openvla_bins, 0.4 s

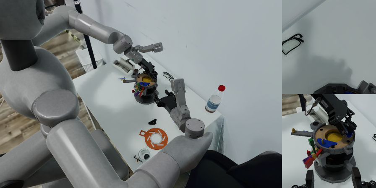R 93 3 780, -32 -51 80, 94 -26 22, 49. L 81 -114 981, 67 47 57, -2 78 -62, 5. Camera 878, 0 -63 -78

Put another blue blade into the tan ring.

128 128 128 128 128 128 180 127 131 131 128 128 130 0
